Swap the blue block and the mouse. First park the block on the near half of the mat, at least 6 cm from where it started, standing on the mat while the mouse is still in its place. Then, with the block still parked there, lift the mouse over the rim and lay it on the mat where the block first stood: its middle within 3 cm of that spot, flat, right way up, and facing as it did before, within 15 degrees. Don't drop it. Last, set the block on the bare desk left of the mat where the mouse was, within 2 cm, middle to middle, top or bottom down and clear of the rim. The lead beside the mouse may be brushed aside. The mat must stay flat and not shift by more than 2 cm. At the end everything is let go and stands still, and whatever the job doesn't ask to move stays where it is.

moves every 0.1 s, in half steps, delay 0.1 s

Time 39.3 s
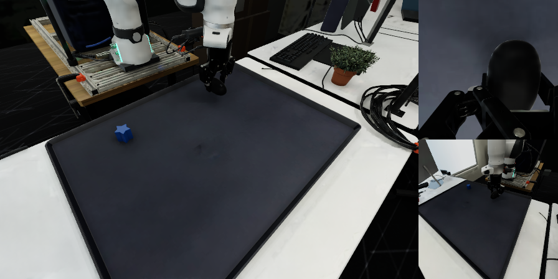C547 R509604409496600501579502561059e446452455

R460496435498496491490
R459496432498496491490
R453496424498496491490
R464496436498496493490
R464496430496496493490
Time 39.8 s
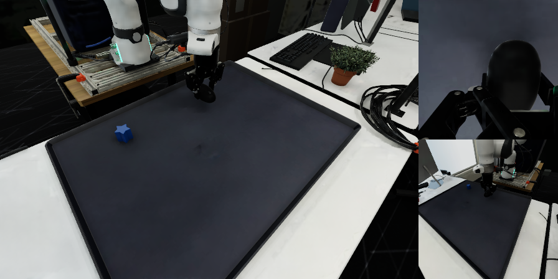C547 R500604399497600502579502561059e443452452

R465498426498496493490
R459498418498496493490
R468500431498496493490
R464504428500496494490
R463506425500496494490
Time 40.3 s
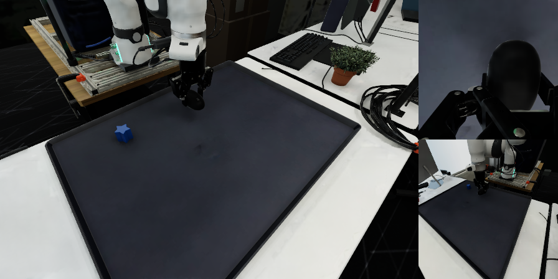C547 R490602387498600500579502561059e439453450

R457508417502496494490
R466512430501496496490
R462514427
R461514425503496497490
R453512416503496497490
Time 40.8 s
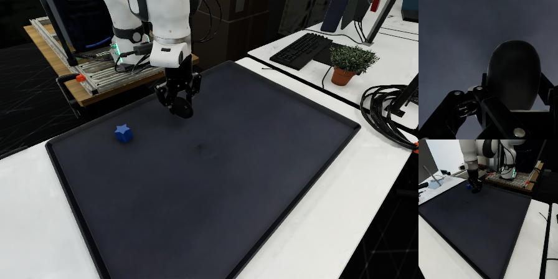C547 R481602376498600499579502561059e437454446

R462512427501496496490
R461514425501496496490
R459514424501494496490
R453514416503494497490
R462514429503496497490
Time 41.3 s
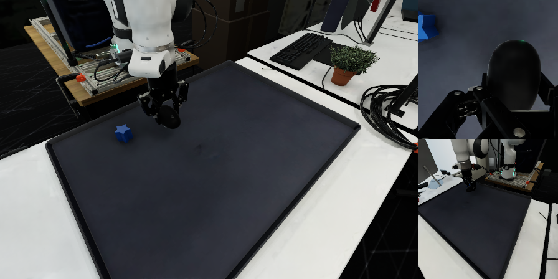C547 R472601364498600499579502561059e435456441

R459514424
R458516422
R453516414501496496490
R462516427501496496490
R459518424501496496490
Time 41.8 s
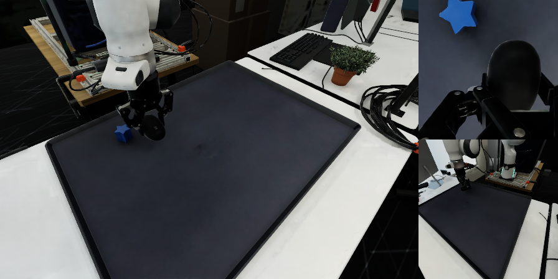C547 R463601353498600500579502561059e433458437

R458518422501496496490
R452516414501496496490
R460516427501496496490
R457520424501494496490
R456522421502494494490
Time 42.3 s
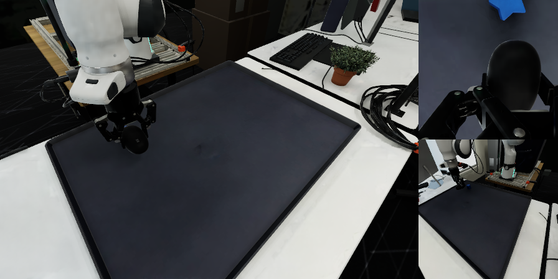C547 R454601342498600499580502561059e430462431

R450524413502494494490
R461522425501496496490
R460532427
R466540430501496496490
R469544433501494496490
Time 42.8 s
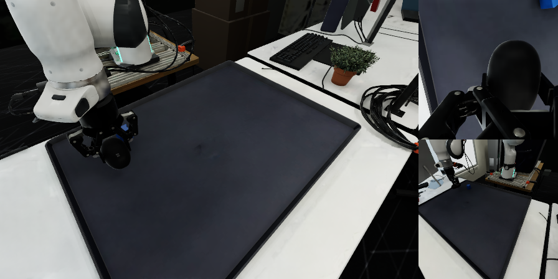C547 R445602330498600500580502561059e428467425

R474542443501494496490
R481546455501496496490
R489548466501496496490
R495548474501496496490
R496546476501496496490
